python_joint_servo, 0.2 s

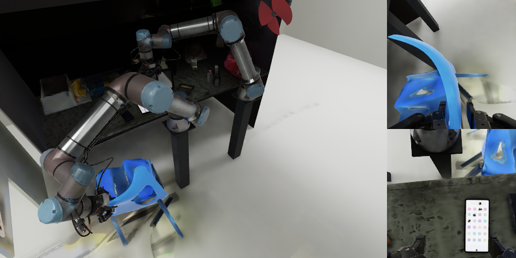R joints 146 -61 73 -102 -90 61, 278 341 201, 0 0 -100, 8 100 0, 88. L joints 201 -44 66 -78 -94 41, -326 825 46, 27 -49 -83, -89 21 -41, 32. Camera -885 761 917, 61 -40 -69, -55 -84 0
right.servo_j([2.542, -1.067, 1.277, -1.776, -1.565, 1.066])
right.gripper.move(0.088)
left.servo_j([3.513, -0.765, 1.149, -1.365, -1.636, 0.723])
left.gripper.move(0.032)

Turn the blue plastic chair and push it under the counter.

left.servo_j([3.453, -0.816, 1.249, -1.417, -1.674, 0.671])
left.gripper.move(0.021)
